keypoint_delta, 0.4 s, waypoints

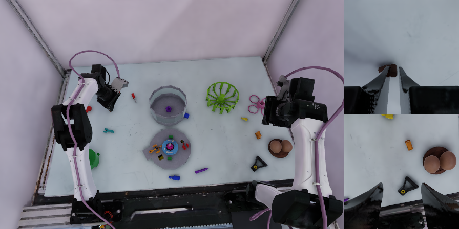R 364 708 368, 8 86 50, 99 0 -16, 51. L -318 896 549, 17 97 20, 75 0 -66, 10. Camera 923, -1 87 49, 100 1 0

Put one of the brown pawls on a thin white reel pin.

R500500500495500500504500499 L501488499492499506507500493
